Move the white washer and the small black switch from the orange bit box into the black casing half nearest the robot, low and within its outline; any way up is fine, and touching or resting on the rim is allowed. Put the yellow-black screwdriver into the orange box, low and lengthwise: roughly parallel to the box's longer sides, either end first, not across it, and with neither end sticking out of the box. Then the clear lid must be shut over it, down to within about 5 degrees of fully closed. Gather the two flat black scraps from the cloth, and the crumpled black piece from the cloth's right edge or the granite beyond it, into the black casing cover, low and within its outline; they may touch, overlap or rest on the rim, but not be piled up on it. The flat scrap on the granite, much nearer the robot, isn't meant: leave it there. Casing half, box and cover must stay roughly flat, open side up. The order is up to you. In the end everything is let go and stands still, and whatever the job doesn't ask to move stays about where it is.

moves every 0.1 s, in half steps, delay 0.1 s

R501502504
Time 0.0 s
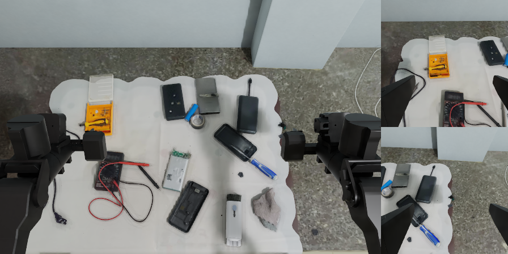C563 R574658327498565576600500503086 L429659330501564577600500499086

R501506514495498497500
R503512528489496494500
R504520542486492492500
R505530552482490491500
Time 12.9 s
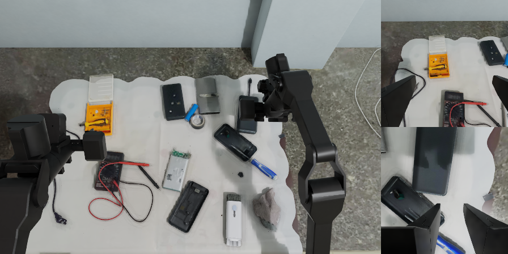C563 R561707360494599511599507490026 L429659330501564577600500499086

R533534500491556504500
R535534500491558504500
R534534498491558504500
R534536496492558503500
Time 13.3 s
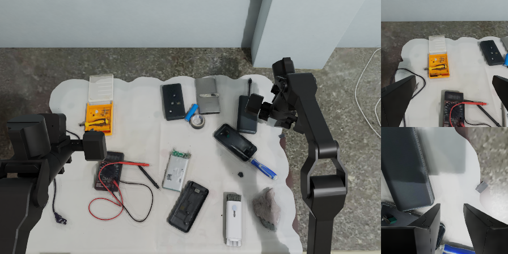C563 R567713359495600507587507452026 L429659330501564577600500499086

R534534496492558503500
R532532496492554503500
R528528497494550503500
R526524495494544501500
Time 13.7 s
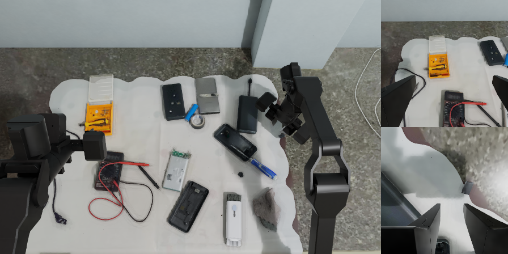C563 R573719358496600504563505423026 L429659330501564577600500499086

R519522494494536501500
R516516497496526501500
R508508499498516500500
R502504498
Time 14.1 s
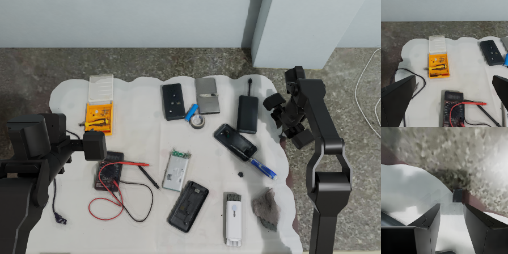C563 R575723357497600502547503412026 L429659330501564577600500499086

hold
hold
hold
hold
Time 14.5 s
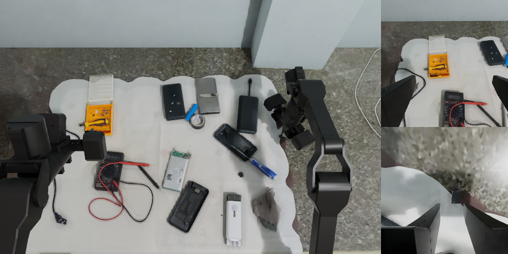C563 R575723357497600502546503411026 L429659330501564577600500499086

R506512501
R516534497
R518540497500502500500
R512526498
R502506502
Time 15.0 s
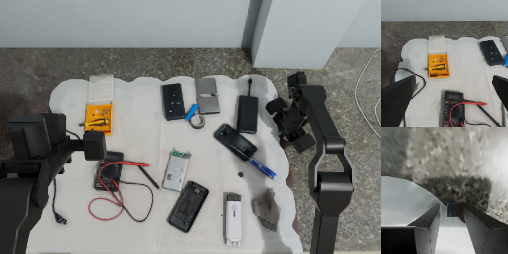C563 R578728356497600502545503411026 L429659330501564577600500499086

hold
hold
hold
R500502500500500500473
R500502500500500500473
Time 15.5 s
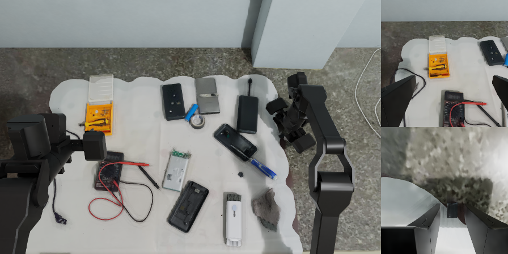C563 R578728356497600501545502411013 L429659330501564577600500499086

R502494498500500500486
R504488499502500502491
R504468497502500500492
R502446498500500500491
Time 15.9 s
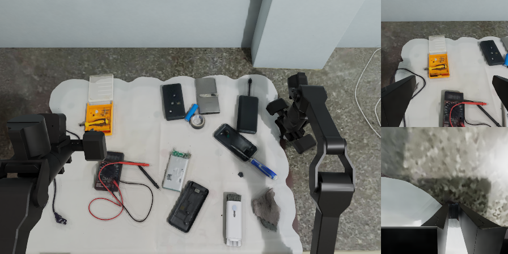C563 R578727356497600502545503411009 L429659330501564577600500499086

R469440499502484500491
R440446497502468500491
R426450495504458497492
R430450494506458497492
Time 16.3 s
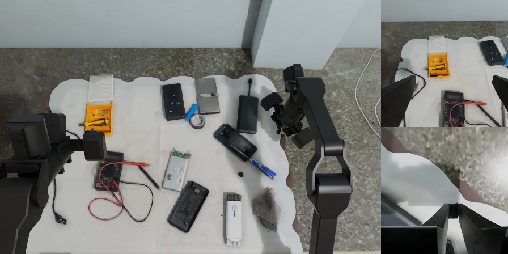C563 R569715356497600502560504420009 L429659330501564577600500499086

R430450494508460499492
R428450497510460498492
R430448494512464500492
R430450492514468499492
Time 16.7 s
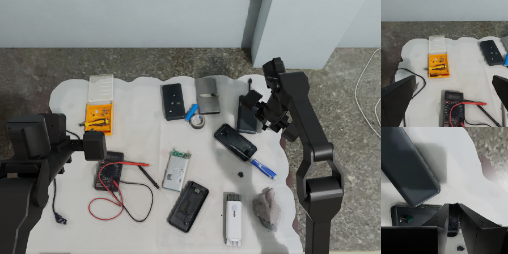C563 R556706355497600508580507440008 L429659330501564577600500499086

R459470495508482501492
R487490498502494500492
hold
hold
